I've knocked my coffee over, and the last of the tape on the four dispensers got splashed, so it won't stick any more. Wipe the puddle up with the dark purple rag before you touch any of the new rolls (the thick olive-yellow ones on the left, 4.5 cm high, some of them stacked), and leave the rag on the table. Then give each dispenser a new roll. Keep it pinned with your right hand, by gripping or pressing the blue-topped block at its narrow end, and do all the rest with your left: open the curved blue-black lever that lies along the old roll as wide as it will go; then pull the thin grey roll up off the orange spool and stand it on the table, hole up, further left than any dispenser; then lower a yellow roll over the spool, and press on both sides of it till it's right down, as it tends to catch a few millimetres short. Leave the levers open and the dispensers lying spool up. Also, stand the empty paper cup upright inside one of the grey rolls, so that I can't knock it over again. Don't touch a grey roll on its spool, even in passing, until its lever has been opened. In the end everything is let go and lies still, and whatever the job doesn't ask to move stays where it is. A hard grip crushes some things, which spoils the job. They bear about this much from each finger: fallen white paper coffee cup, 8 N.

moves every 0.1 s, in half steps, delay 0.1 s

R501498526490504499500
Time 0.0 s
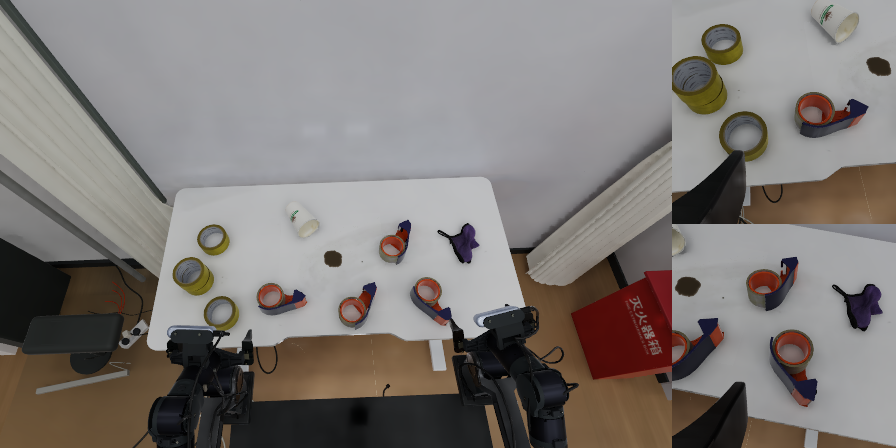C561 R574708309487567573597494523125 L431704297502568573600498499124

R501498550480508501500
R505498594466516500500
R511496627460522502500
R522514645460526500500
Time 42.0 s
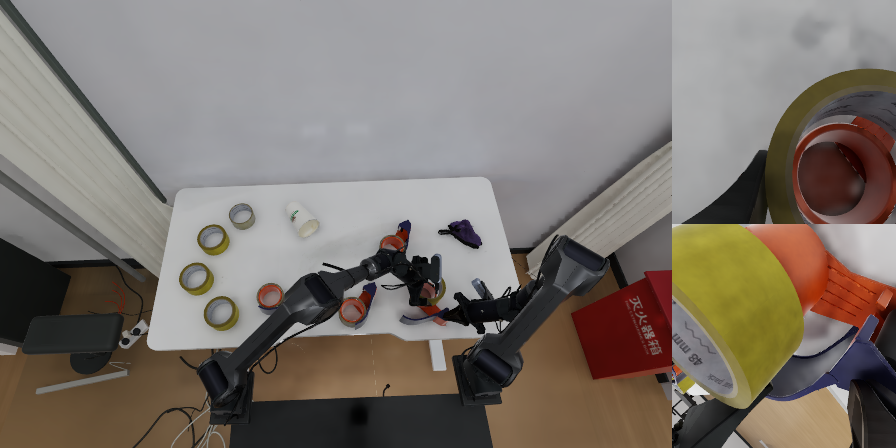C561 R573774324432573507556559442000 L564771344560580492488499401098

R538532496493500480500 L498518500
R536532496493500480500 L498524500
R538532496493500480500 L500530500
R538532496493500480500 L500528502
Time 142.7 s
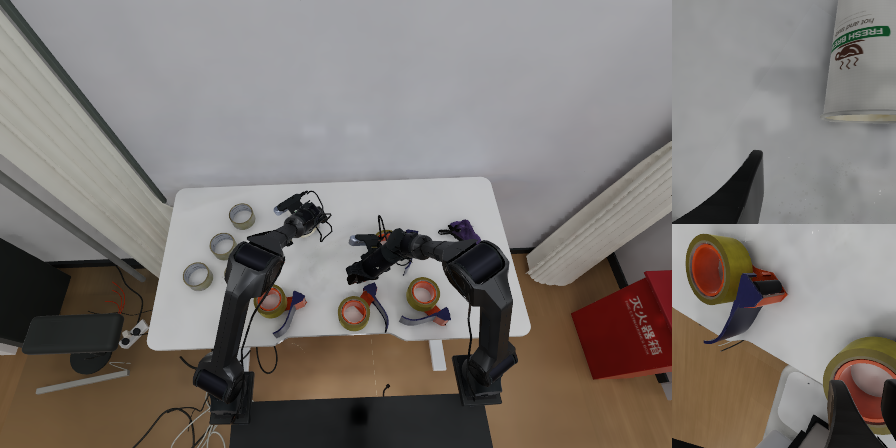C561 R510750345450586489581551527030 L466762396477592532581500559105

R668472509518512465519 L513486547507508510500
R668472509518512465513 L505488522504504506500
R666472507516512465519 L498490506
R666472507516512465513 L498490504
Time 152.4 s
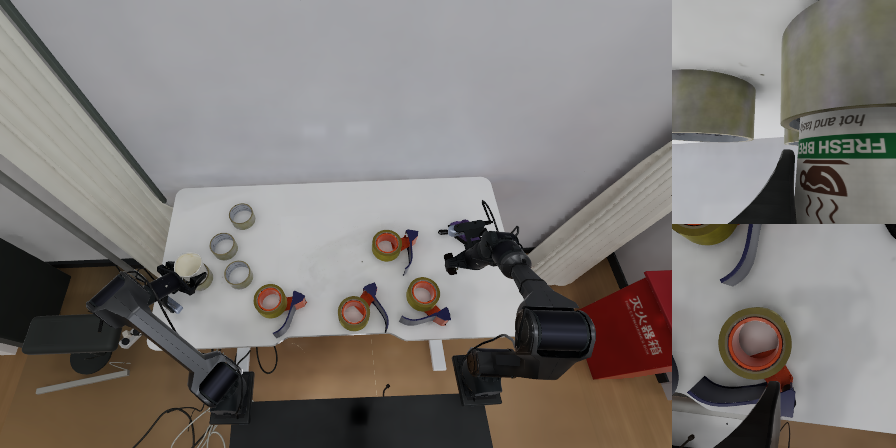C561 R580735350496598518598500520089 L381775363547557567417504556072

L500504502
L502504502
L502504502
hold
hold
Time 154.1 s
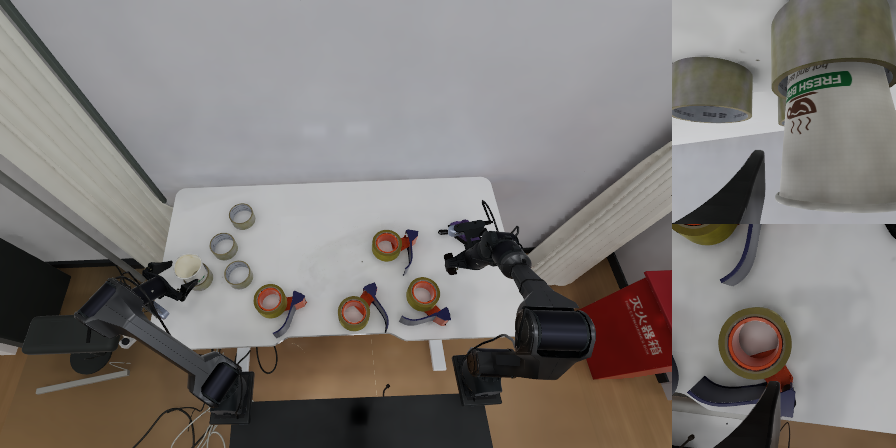C561 R580735350496598518598500520089 L374762353544559568416500555103

L542410424
L543430442
L530462466
L517484481
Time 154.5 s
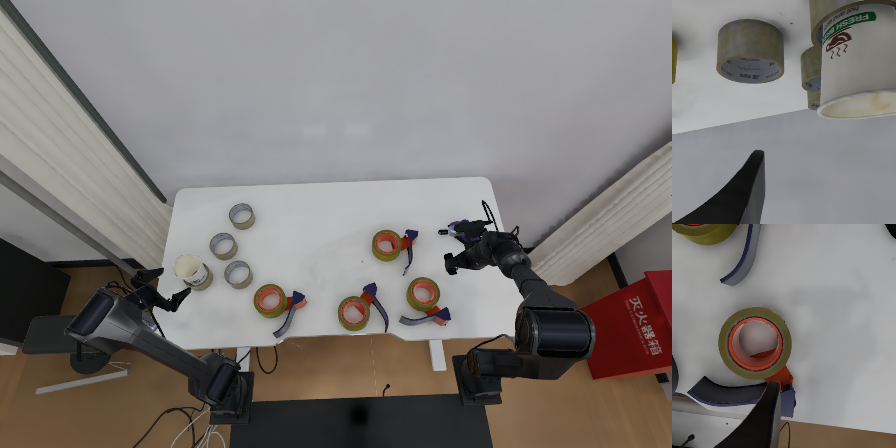C561 R580735350496598518598500520089 L379748343545558567417500555103

L511496489
L509498490
L508498492
L508498492
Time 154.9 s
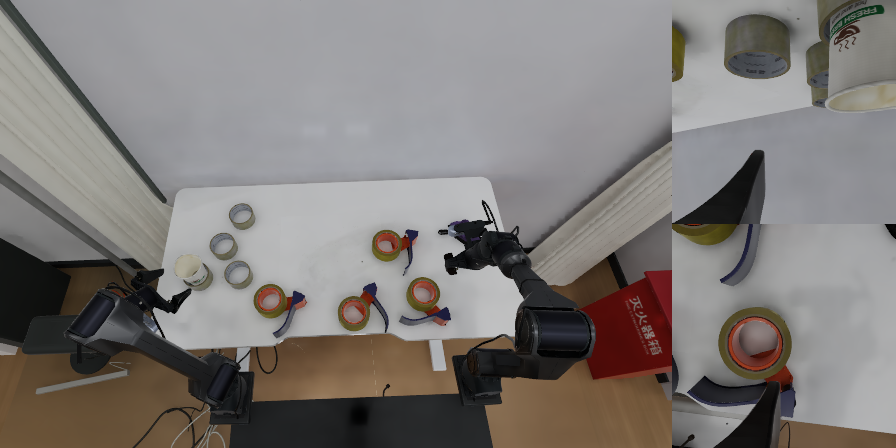C561 R580735350496598518598500520089 L379748343546558567417501556103

L506498494
L502498496
hold
hold
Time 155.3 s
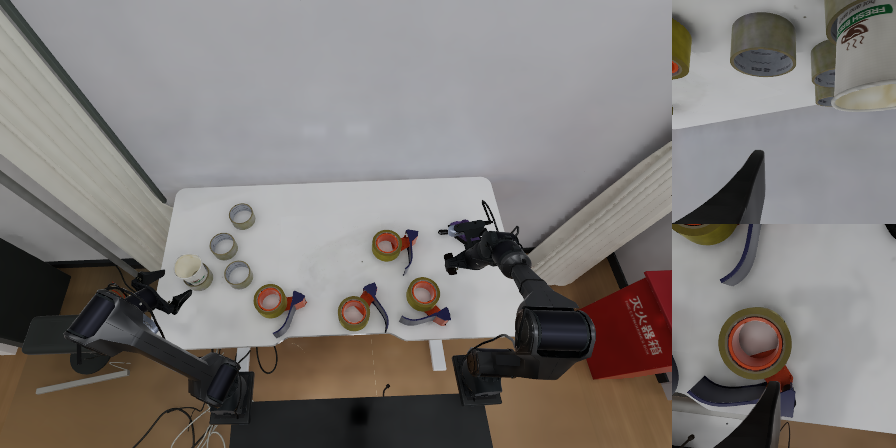C561 R580735350496598518598500520089 L380748342547558567417502556103

hold
hold
hold
hold
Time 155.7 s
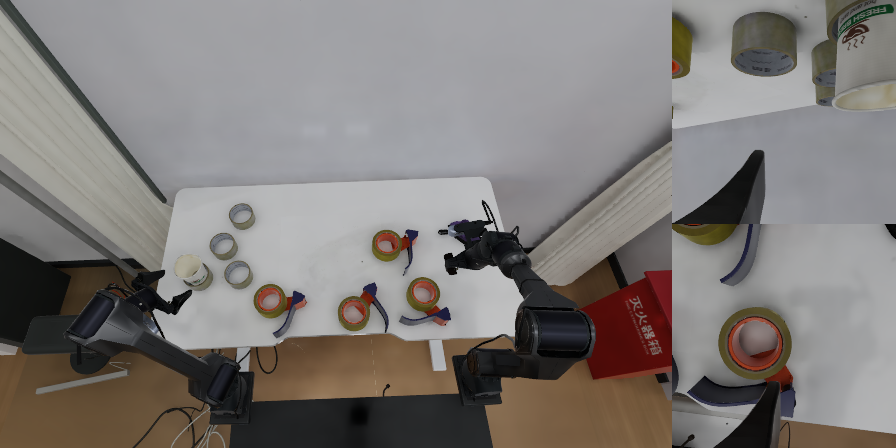C561 R580735350496598518598500520089 L380748342547558567417502556103

hold
hold
hold
hold
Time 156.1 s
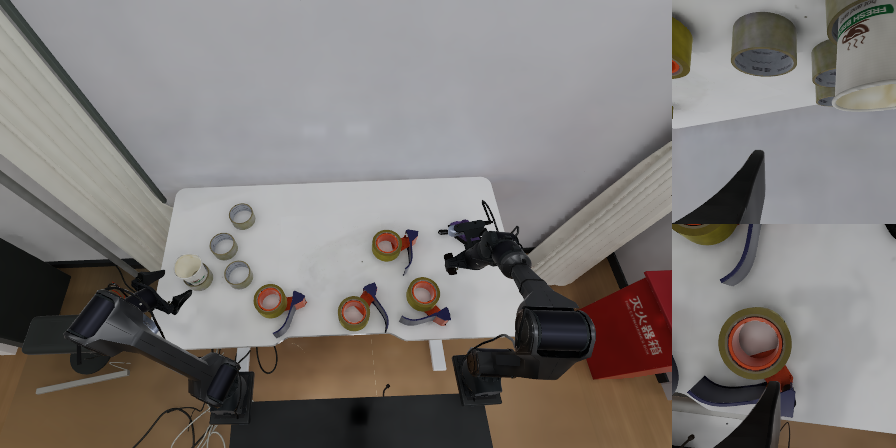C561 R580735350496598518598500520089 L380748342547558567417502556103

hold
hold
hold
hold
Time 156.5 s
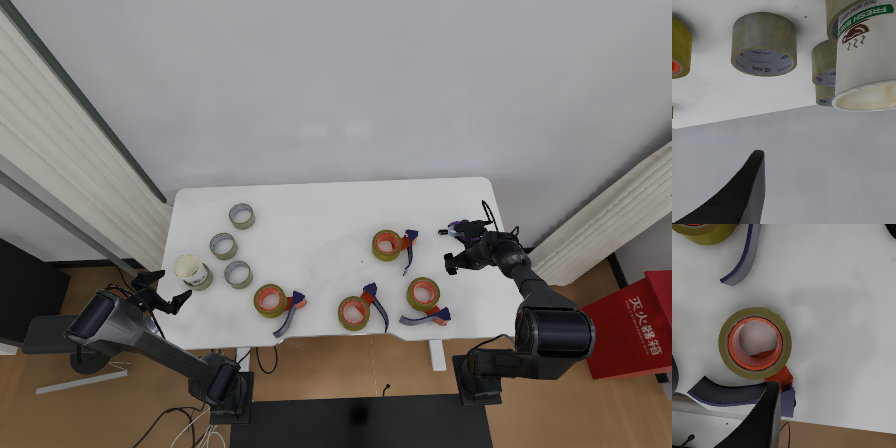C561 R580735350496598518598500520089 L380748342547558567417502556103

done
